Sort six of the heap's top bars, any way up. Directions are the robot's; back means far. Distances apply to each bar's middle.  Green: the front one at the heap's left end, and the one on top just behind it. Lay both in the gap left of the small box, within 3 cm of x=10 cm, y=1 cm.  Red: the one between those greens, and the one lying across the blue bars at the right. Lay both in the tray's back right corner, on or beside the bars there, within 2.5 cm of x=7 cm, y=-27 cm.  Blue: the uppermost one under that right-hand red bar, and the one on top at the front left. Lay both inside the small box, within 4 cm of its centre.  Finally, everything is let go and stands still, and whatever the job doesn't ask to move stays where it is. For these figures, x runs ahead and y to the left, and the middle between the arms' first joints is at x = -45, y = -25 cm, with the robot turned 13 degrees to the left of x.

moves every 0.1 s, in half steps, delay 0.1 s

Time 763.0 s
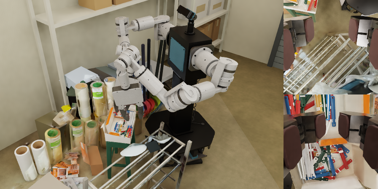C534 R461795624475596484405479522030e464687720 L487755560512595530599487504070e539695515

hold
R500500500499500498506
hold
L500500500500500500505
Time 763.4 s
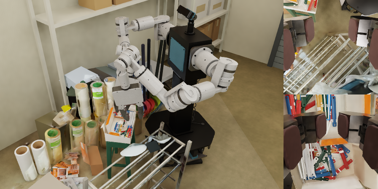C534 R461795624476596484405479522025e464686720 L487755560512595530599487504071e539695515

R501470513500502500540
R505440524500502500540
R501456515500500500540
R497486504498500501535
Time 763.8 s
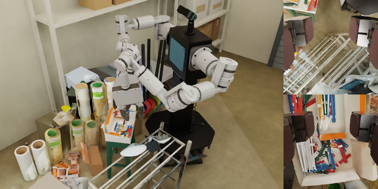C534 R462788626476596484405480522076e464683722 L487755560512595530599487504072e539695515

R500500500500500500519
hold
hold
hold
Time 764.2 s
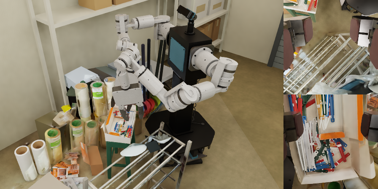C534 R462787627476596484405479522101e463682722 L487755560512595530599487504073e539695515

hold
hold
hold
hold
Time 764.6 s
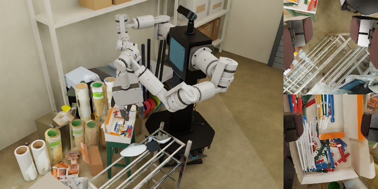C534 R462787627476596484405479522101e463682722 L487755560512595530599487504072e539695515

R494496511e494498511
R482486542501506497500e482488537
R468472583501516493500e470478569
R459456621502522490500e462468604
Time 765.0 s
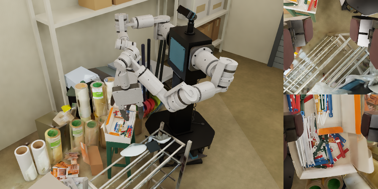C534 R460786633477596485405481525101e461681728 L487755560512595530599487504071e539695515

R458444650502524490500e464460630
R466436673502528490500e471456650
R479434686502530490500e486456663
R497436687502528490500e501460667
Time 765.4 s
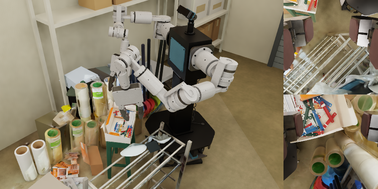C534 R454775666483598491410488542101e455673754 L487755560512595530599487504070e539695515

R511440680502526490500e516468661
R523448662500524491500e527476647
R529460637501520493500e533482626
R526472603500516496500e530488592
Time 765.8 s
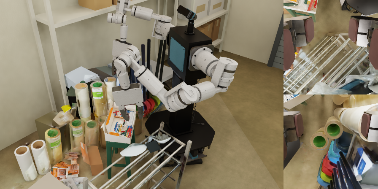C534 R458763701489599495418494557101e458667784 L487755560512595530599487504070e539695515

R517484560501510497500e519496555
R506494522e508498521
hold
hold
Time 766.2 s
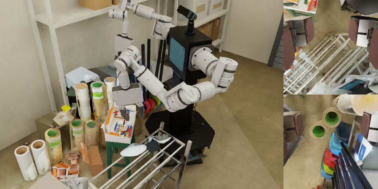C534 R461760712490599496421495561101e461666795 L487755560512595530599487504071e539695515

hold
hold
hold
hold
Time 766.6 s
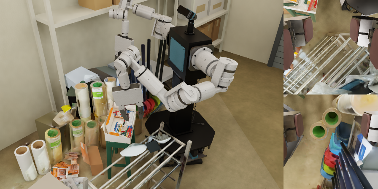C534 R461760712490599496421495561101e461665795 L487755560512595530599487504073e539695515

hold
hold
hold
hold
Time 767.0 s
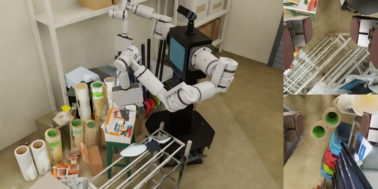C534 R461760712490599496421495561101e461665795 L487755560512595530599487504073e539695515

hold
hold
hold
hold
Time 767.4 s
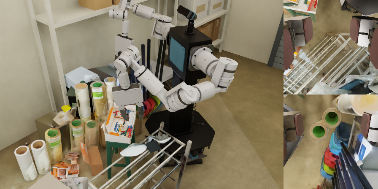C534 R461760712490599496421495561101e461665795 L487755560512595530599487504071e539695515

hold
hold
hold
hold
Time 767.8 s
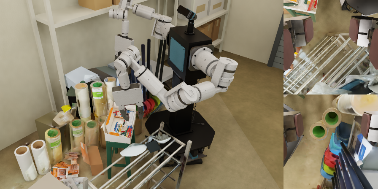C534 R461760712490599496421495561101e461665795 L487755560512595530599487504070e539695515

hold
hold
hold
hold
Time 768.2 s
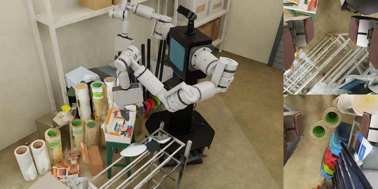C534 R461760712490599496421495561101e461665795 L487755560512595530599487504070e539695515

hold
hold
hold
hold
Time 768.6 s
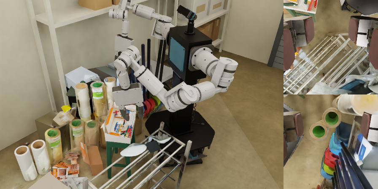C534 R461760712490599496421495561101e461665795 L487755560512595530599487504070e539695515

hold
hold
hold
hold
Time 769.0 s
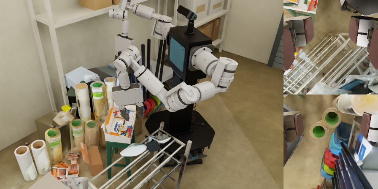C534 R461760712490599496421495561101e461665795 L487755560512595530599487504071e539695515

hold
hold
hold
hold
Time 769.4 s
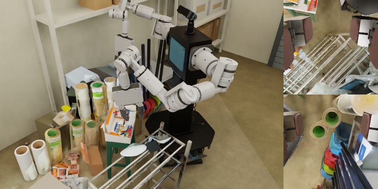C534 R461760712490599496421495561101e461665795 L487755560512595530599487504073e539695515

hold
hold
hold
hold
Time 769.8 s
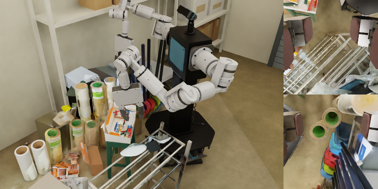C534 R461760712490599496421495561101e461665795 L487755560512595530599487504072e539695515

hold
hold
hold
hold
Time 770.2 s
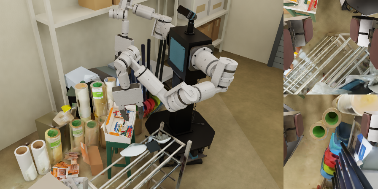C534 R461760712490599496421495561101e461665795 L487755560512595530599487504071e539695515

hold
hold
L496508502497500499500e494502507
L489530510492500497500e481514526
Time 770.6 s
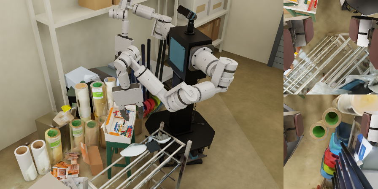C534 R461760712490599496421495561101e461665795 L487755560512595529599487504070e539695517

L481560520485502496500e466528551
L476584533478506495500e456542576
L475598545473510495500e453554597
L478606557471512496500e455564616
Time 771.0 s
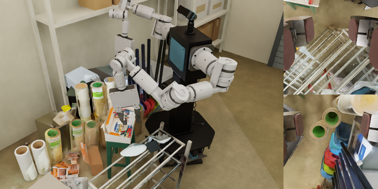C534 R461760712490599496421495561101e461665795 L482769564514598516599485503070e533702528

L484606569471514498500e465570627
L491596579471516500500e476570633
L497582583474516501500e489564631
L503568582478516501500e500556622
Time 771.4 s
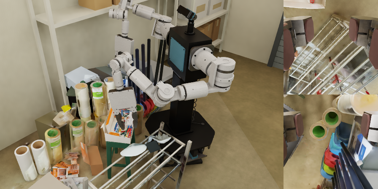C534 R461760712490599496421495561101e461665795 L478789577515599493599485498071e526715553

L506552574482514504500e507548605
L508536560486512504500e511536579
L507520539494508501500e508520549
L503506516e503506521
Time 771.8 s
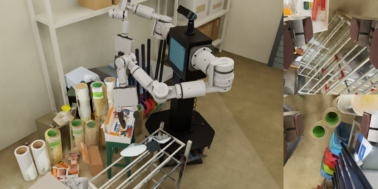C534 R461760712490599496421495561101e461665795 L479799591512597480599486490073e527724572

L503502505
hold
hold
hold
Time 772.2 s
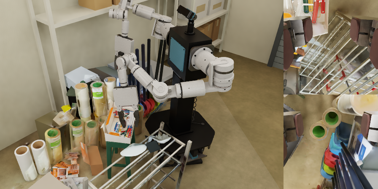C534 R461760712490599496421495561101e461665795 L479799592512597479598486489073e527724575

hold
hold
hold
hold
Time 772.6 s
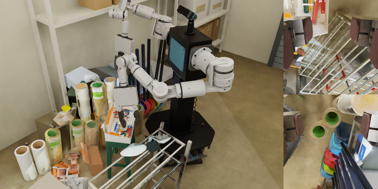C534 R461760712490599496421495561101e461665795 L479799592512597479598486489071e527724575

hold
hold
hold
hold
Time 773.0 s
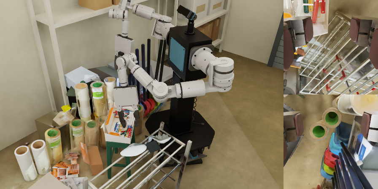C534 R461760712490599496421495561101e461665795 L479799592512597479598486489070e527724575

hold
hold
hold
hold
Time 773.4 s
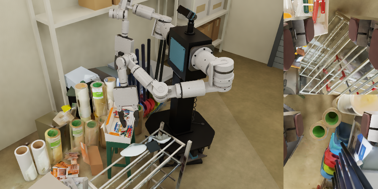C534 R461760712490599496421495561101e461665795 L479799592512597479598486489070e527724575

hold
hold
hold
hold
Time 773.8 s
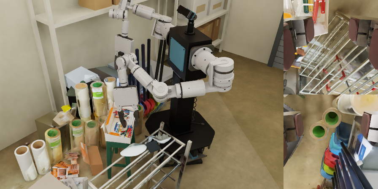C534 R461760712490599496421495561101e461665795 L479799592512597479598486489071e527724575

hold
hold
hold
hold
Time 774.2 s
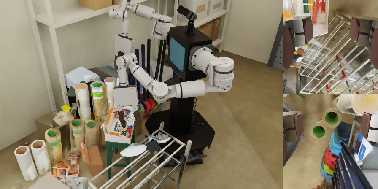C534 R461760712490599496421495561101e461665795 L479799592512597479598486489073e527724575

hold
hold
hold
hold
